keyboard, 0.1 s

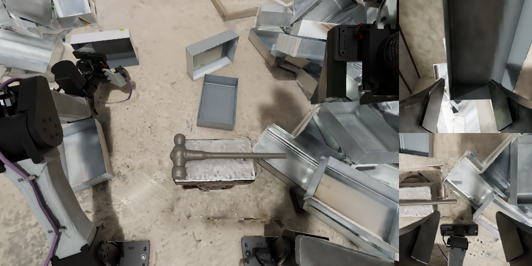R 262 257 202, 0 89 45, 100 0 0, 87. L -364 462 530, 13 5 99, 1 100 -5, 68. Camera 559, 2 90 44, 100 -2 0

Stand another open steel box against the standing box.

L> d1 f1 s6 k1 q1 l1
